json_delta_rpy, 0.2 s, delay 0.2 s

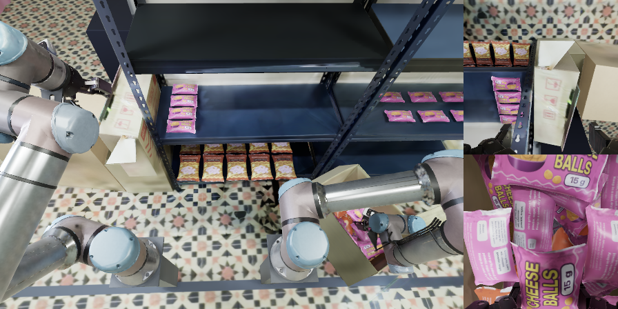R 215 -726 273, 36 18 -92, -45 89 0, 63. L 374 336 993, 50 1 -87, -3 100 -1, 88. Camera -147 -35 1507, 53 -3 -85, -3 -100 2

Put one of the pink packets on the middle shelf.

{"right": {"position": {"x": 39.7, "y": 28.6, "z": 49.1}, "rotation": {"roll": -0.5, "pitch": 0.4, "yaw": -2.9}}}
